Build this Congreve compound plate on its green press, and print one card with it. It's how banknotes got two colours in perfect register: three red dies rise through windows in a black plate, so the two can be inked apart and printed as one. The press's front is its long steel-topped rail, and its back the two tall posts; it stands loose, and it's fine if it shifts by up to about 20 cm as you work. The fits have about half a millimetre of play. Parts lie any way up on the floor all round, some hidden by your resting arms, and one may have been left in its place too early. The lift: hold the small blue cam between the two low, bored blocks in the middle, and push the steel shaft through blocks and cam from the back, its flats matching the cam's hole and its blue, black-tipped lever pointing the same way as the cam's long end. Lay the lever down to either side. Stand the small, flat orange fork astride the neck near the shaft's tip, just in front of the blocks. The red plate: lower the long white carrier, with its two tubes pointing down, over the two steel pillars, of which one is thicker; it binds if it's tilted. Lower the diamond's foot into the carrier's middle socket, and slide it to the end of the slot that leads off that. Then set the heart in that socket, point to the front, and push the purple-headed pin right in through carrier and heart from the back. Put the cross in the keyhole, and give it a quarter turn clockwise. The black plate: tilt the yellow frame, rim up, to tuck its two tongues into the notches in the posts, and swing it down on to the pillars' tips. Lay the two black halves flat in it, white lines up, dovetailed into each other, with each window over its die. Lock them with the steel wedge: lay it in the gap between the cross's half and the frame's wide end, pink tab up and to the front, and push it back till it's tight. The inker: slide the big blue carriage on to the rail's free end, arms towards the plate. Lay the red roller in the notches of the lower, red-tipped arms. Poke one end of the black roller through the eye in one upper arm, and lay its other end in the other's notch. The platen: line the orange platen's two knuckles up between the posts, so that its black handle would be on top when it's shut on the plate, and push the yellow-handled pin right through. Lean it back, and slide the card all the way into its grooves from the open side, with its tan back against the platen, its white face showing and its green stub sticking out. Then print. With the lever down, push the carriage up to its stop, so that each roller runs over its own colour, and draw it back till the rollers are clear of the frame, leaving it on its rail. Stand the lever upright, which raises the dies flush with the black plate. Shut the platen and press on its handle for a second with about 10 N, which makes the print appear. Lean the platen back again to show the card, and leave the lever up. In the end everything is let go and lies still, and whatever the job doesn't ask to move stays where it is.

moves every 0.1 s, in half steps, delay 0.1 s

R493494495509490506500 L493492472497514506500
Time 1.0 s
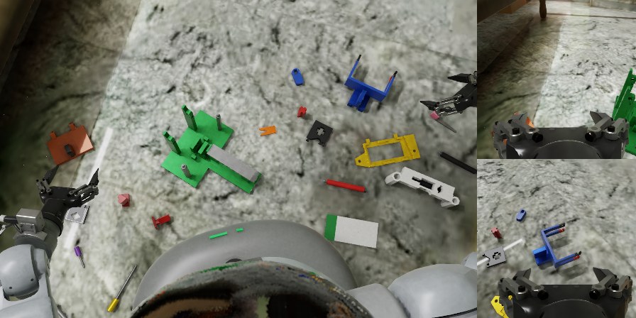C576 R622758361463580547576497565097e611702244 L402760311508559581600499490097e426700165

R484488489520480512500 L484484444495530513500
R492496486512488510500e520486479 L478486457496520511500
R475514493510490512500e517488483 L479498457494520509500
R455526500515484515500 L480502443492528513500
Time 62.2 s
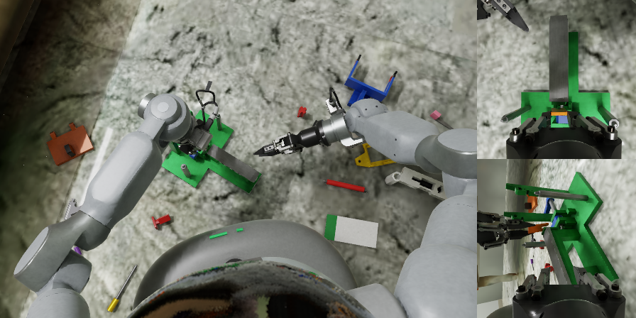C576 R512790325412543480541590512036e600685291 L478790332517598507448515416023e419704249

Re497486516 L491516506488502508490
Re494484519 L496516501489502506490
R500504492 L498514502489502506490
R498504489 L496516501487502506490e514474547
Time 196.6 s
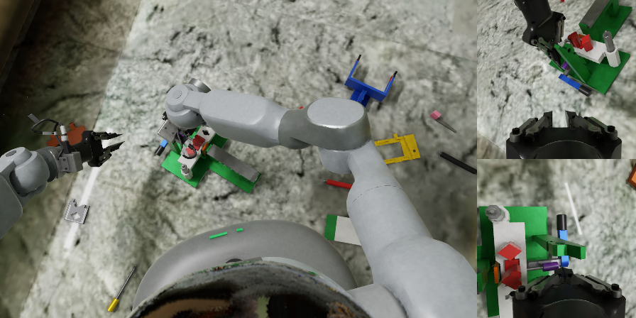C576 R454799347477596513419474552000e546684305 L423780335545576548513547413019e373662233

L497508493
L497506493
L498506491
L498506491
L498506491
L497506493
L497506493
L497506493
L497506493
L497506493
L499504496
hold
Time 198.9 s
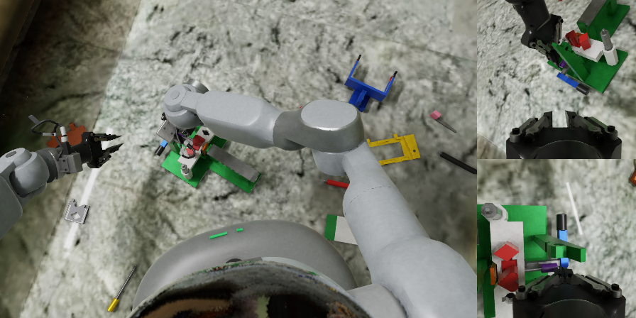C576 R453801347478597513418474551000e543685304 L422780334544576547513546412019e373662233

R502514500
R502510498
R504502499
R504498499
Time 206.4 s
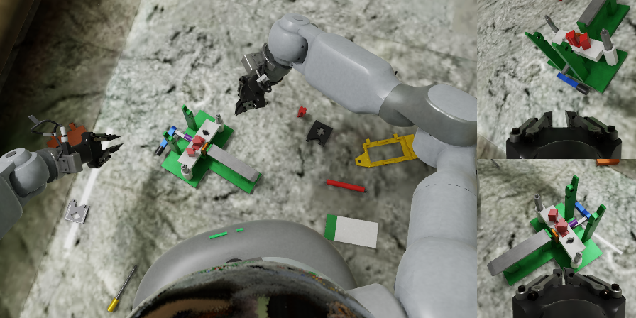C576 R499773349461589477460506592006e588675305 L422780334544576547513546412019e373662233

R569490513489536496510
R567492513489536496507
R565496514491536494510
R562498516493536493507
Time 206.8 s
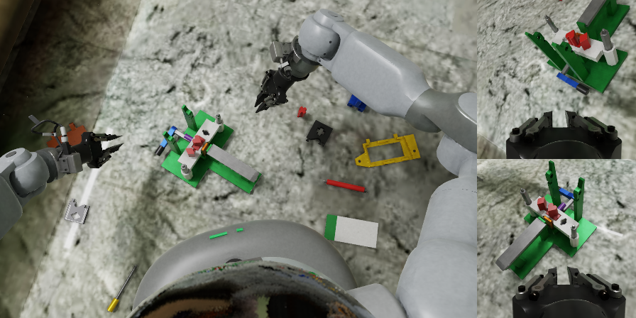C576 R512771352458588480486515598018e598674300 L422780334544576547513546412019e373662233

R561500513495536493509
R559502511497538493506
R557506511497538493510
R555508510498536491507
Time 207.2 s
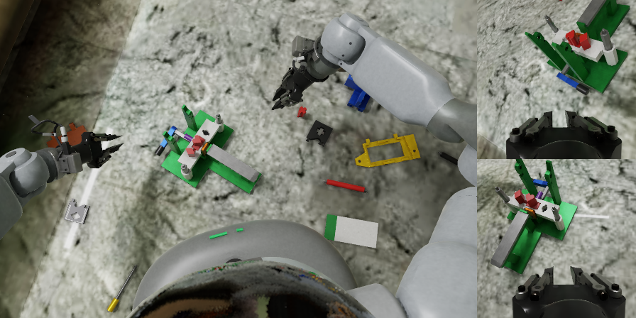C576 R523771355458590489513518598028e606673295 L422780334544576547513546412019e373662233

R553510512498536491510e531492477
R549512511500536492507e533438508
R551522510500534490506
R567536500499532484500
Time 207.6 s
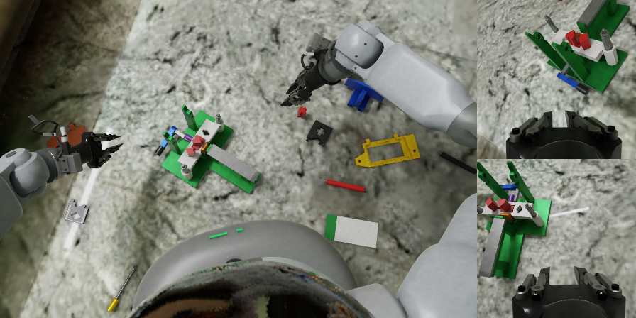C576 R531772360459591500540517590038e612668293 L422780334544576547513546412019e373662233

R563546491499534484500e509444516
R554544496501534486500
R547548497501532486500
R541550499500534488500e495504503
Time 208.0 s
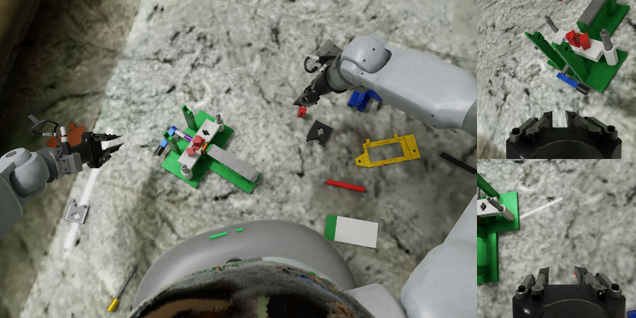C576 R541779362469594511563512577040e614659296 L422780334544576547513546412019e373662233

R532558502502532488500
R524562502502530488500
R514548501501520494500
R503534507503512496500e478500520
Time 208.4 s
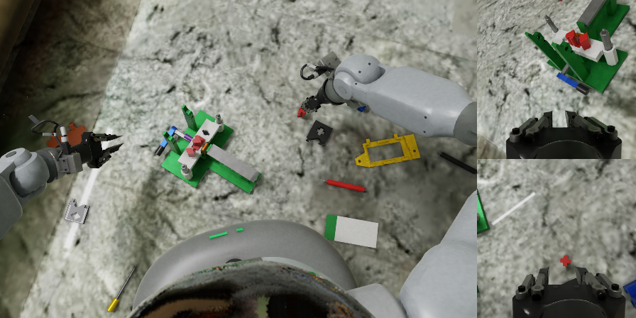C576 R548789362480596518579505561040e612662296 L422780334544576547513546412019e373662233

R505534505503512496500e475492526
R507538497501508494500
R509534494499508494500
R504526499501506496500
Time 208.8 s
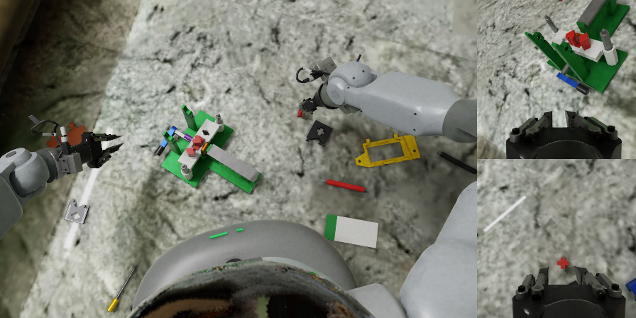C576 R548795363484596521584502554040e609662299 L422780334544576547513546412019e373662233

R502520500500506498500e481494517
R502518500e480488519
R508518501501502496500
R507520497501504496500
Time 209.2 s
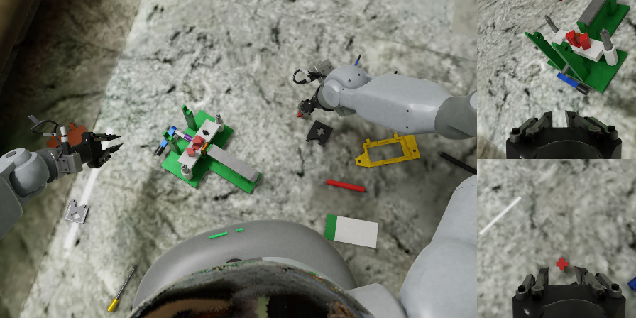C576 R548798364485596522586501551040e606663301 L422780334544576547513546412019e373662233

R504518499
R500510498e488494510
R502504500e492490511
R504502499
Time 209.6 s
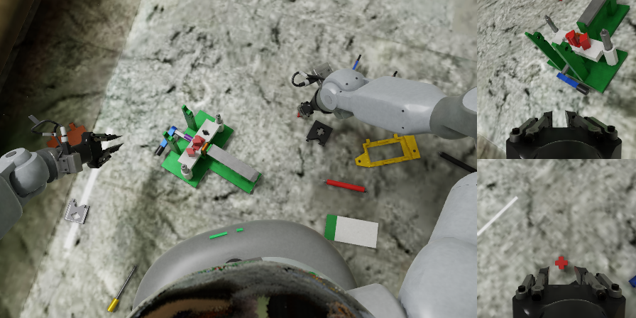C576 R549801364487596523587500549040e604663302 L422780334544576547513546412019e373662233

R503506496
R502504498
hold
R502502498
R502502498
R503504496
R503504496
R502502498
R502502498
R503504496
R503504496
R500522500
R497542504
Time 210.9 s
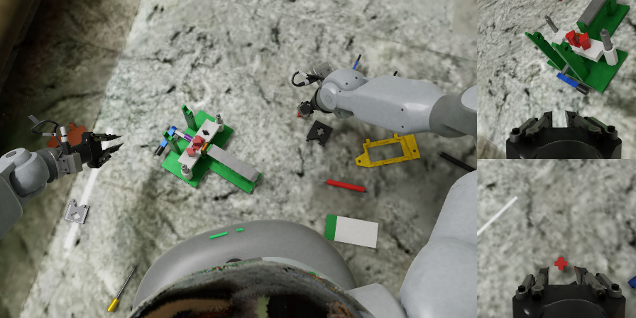C576 R549801364487596523587500549040e603663303 L422780334544576547513546412019e373662233

R497550506
R497544507
R501528506498500500492e469508515
R502518502498500500492e477498514
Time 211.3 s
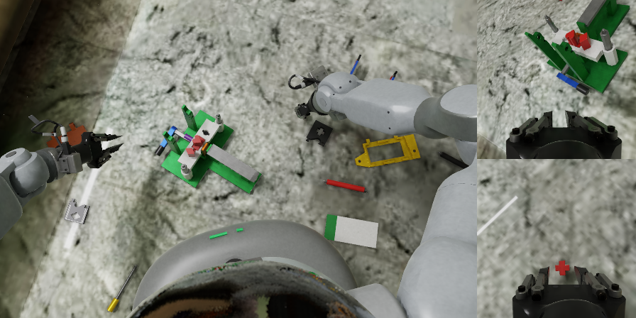C576 R547809365486596523587501549039e598667304 L422780334544576547513546412019e373662233

R506512503500500498494
R502512500
R502508498500500498467
R502504498500500500467
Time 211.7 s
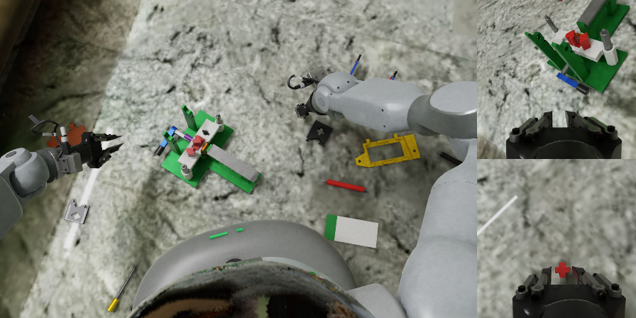C576 R547811366487597523587500549028e595668306 L422780334544576547513546412019e373662233

R503504496500500500478
R503504496500500500478
R503504496498500500478
R503492496
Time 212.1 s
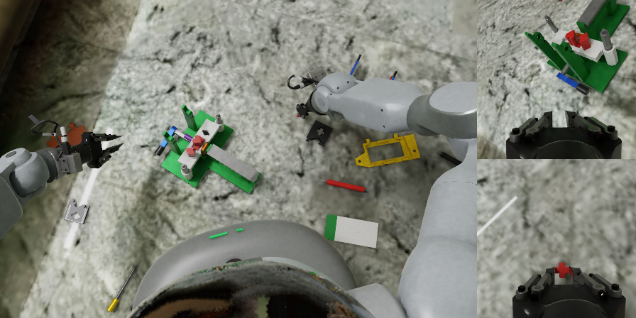C576 R547811366487596523587500549023e595667306 L422780334544576547513546412019e373662233

R503478496
R504454499
R502440498e525448507
R500460498e515462507
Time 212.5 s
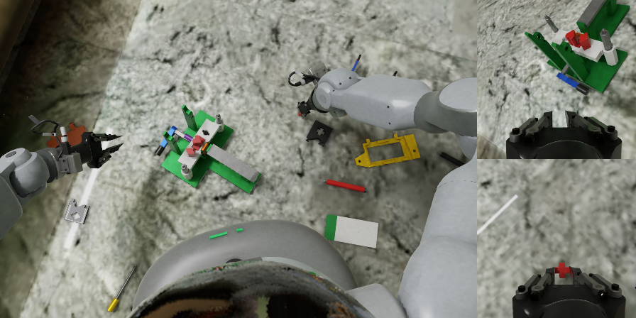C576 R547805366487597522587501549023e597664306 L422780334544576547513546412019e373662233

R503490494
R508506489
R505504497
R505502497
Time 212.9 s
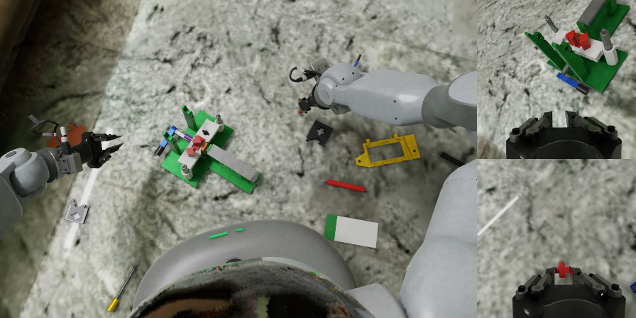C576 R547801366487597522587501549023e599659307 L422780334544576547513546412019e373662233

R503502496
R503504496
R505502497
R504502499
R502502498
R502502498
R502502498
R502502498
R502502498
R499474496499484496490
R495444495497468493490
R482428499497462493490
R479436492497462493490
R468444484497462495490e477430526
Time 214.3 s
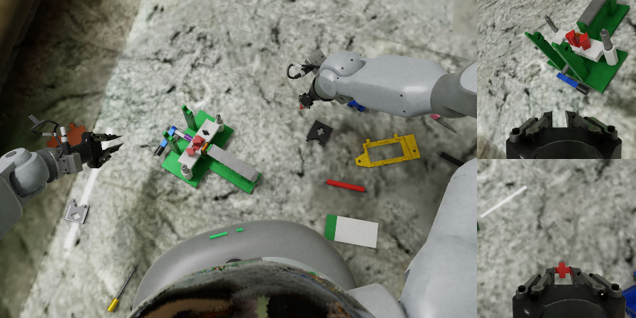C576 R545790366487597518575498566023e599651309 L422780334544576547513546412019e373662233

R464448483497464495490e464426530
R459454482497460493490
R453462477495460493490
R445464478495462495490
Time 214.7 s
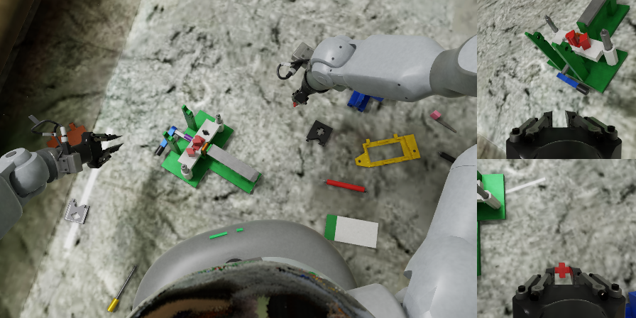C576 R538780363486598512554497584023e593638314 L422780334544576547513546412019e373662233

R439466478496462497490e432444526
R435472478496460497490e422444526
R437478476497458495490
R433484475498460498490
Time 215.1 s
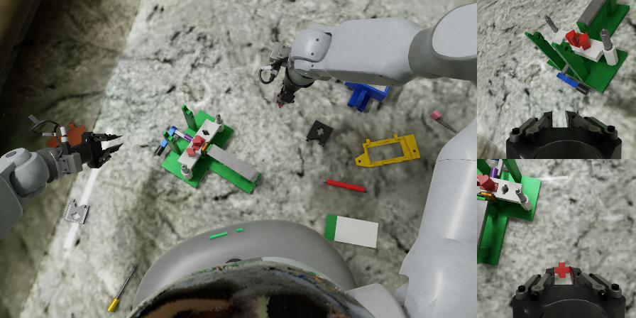C576 R525773359485599506529499596023e582629318 L422780334544576547513546412019e373662233

R431484479498462500490
R427488476496462499490e420476514
R426492480498460500490e419482511
R430498483500460500490
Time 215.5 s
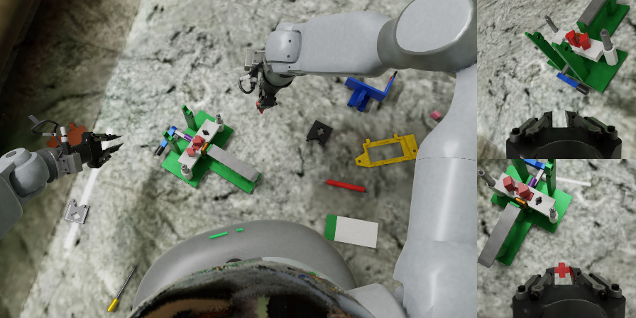C576 R511770354485599500502501600023e569626321 L422780334544576547513546412019e373662233

R430504481498462500490
R430508481498462500490
R430510481498460502490
R436516482497462504490e467540502
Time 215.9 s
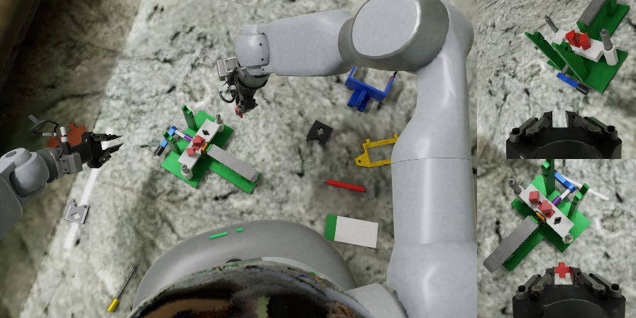C576 R497771350485599494475502597023e556626322 L422780334544576547513546412019e373662233

R440520485497462504490e475550501
R436522484497464507490
R437522488499464506490
R448530486497462506490
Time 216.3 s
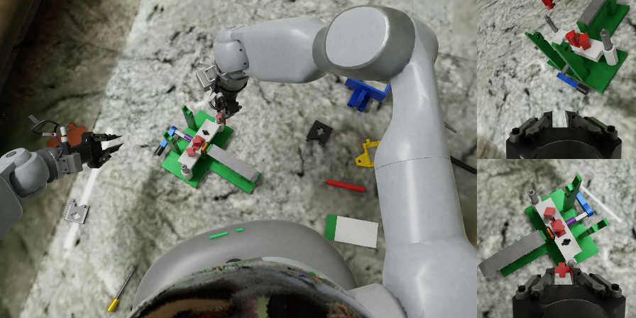C576 R486775347485598488449503586023e549634321 L422780334544576547513546412019e373662233

R457536488497462506490e477564494
R478524498500480502490e503554496
R474518497499486506490
R479520502499478506490
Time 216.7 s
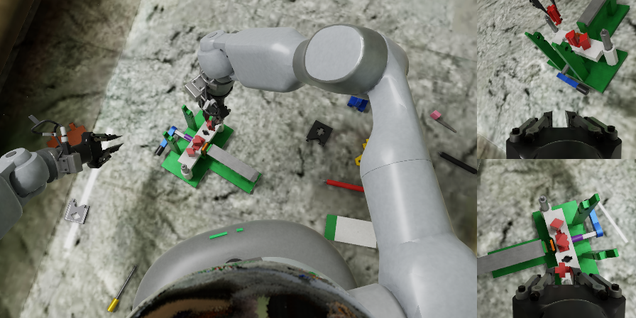C576 R479781344485598483432502573023e544644320 L422780334544576547513546412019e373662233

R485528495497478504490
R492516499500488502490e503538494
R495512503500490502490e513536494
R490512500497492506490
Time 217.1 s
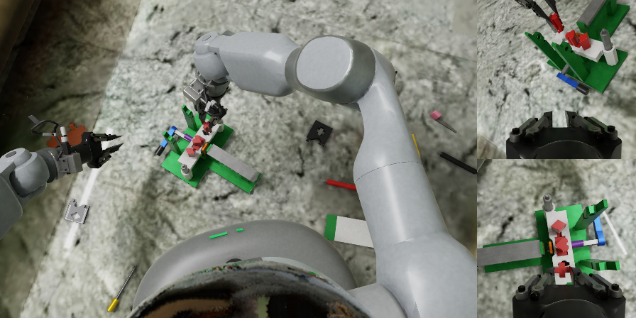C576 R477785344486597481422501563023e542650319 L422780334544576547513546412019e373662233

R493514503499490504490
R496514499500490502490
R496514499500490502490e503530493
R498516498500490502490e506536491
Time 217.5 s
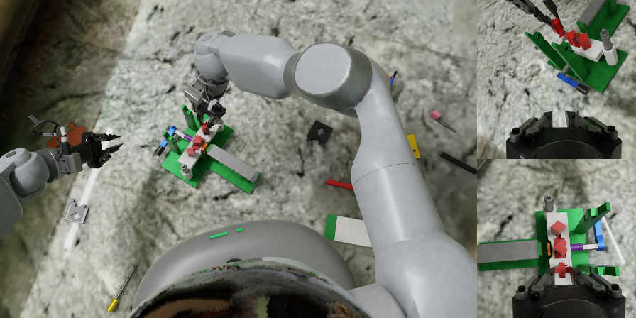C576 R476788344485597479418500557023e542654318 L422780334544576547513546412019e373662233

R492510499497494504490
R497504504
hold
hold
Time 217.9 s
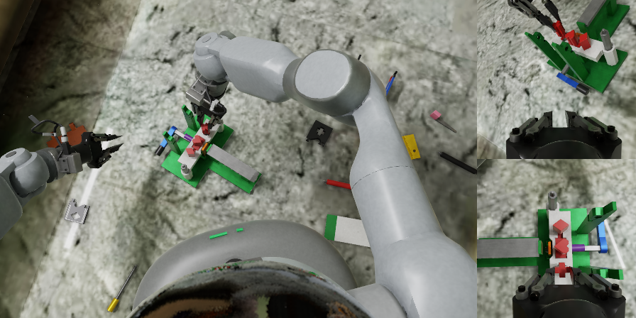C576 R476789344485596478416499554023e542659317 L422780334544576547513546412019e373662233

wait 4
R500504500
R498506500502500498490
R498506500
R498506500
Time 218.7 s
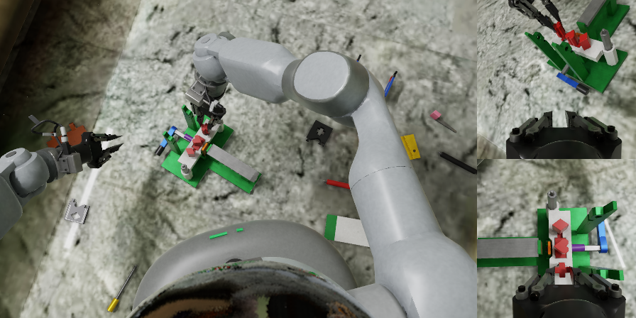C576 R475790344486597478416500554023e542660316 L422780334544576547513546412019e373662233

R502508500e509522494
R502510500e511526494
R498504500
hold
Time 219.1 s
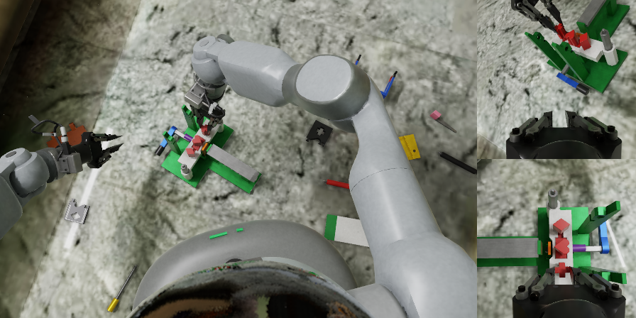C576 R475792343486597479415500553023e542662316 L422780334544576547513546412019e373662233

hold
hold
R500504500498502500490
R500506500498504498490
R500510500
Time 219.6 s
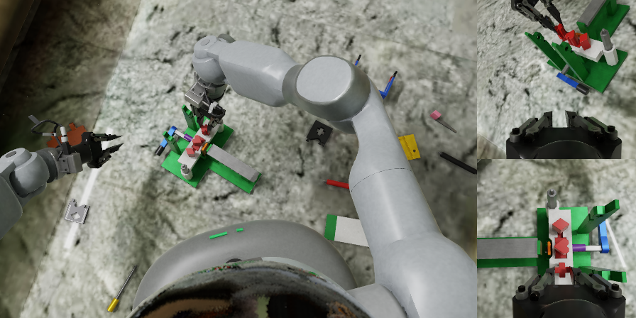C576 R475792344486597478416500554023e542663315 L422780334544576547513546412019e373662233

R500510500
R500512500e503522493
R500510500e506524491
R498506500
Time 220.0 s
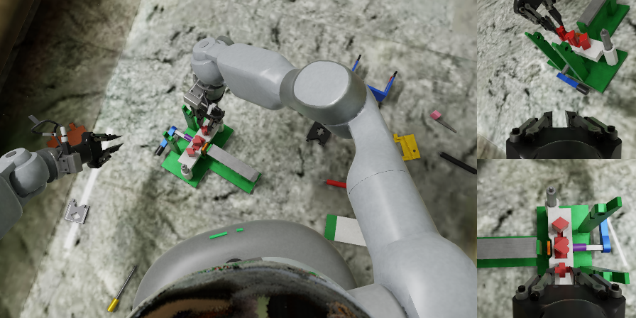C576 R475794344487597478416501554022e542666314 L422780334544576547513546412019e373662233

hold
hold
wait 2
R500500500500512502490
R500500500498524502490
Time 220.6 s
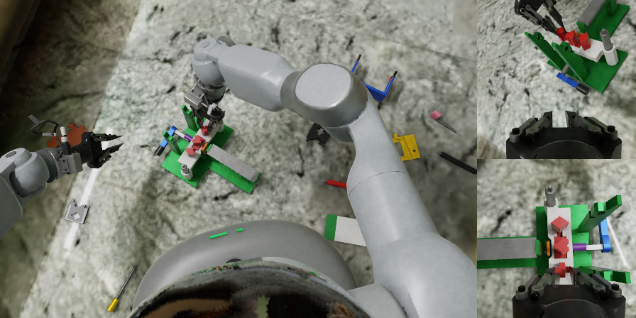C576 R475794344486597478417501556022e543667314 L422780334544576547513546412019e373662233

R500500500498530502490
R500500500500532502490
R500500500500532502490e545512500
R500500500500532502490e543516498
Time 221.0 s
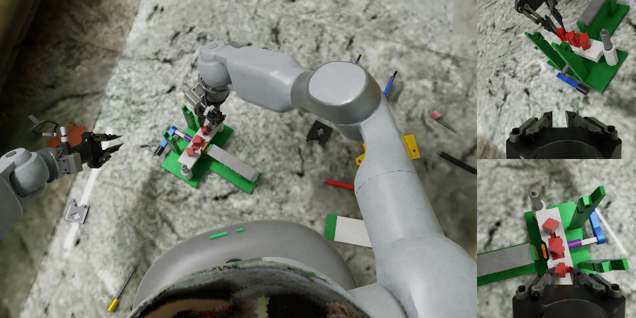C576 R475794344481596481431501572022e548668314 L422780334544576547513546412019e373662233

R500498500500532502490
R500500500500530500490
R500500500500530500490
R500500500502532500490
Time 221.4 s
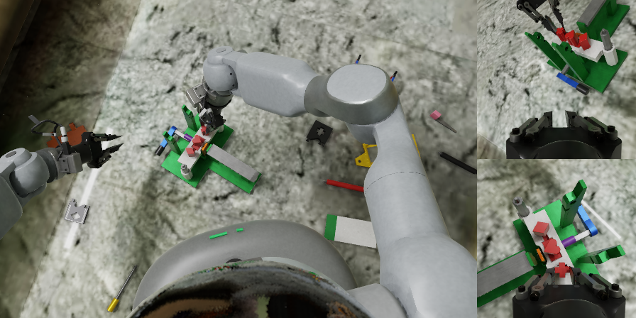C576 R475794344477596486449501586022e555670314 L422780334544576547513546412019e373662233

R500500500502532502490
R500500500500530502490
R500500500500530500490
R500500500500532500490e529522487
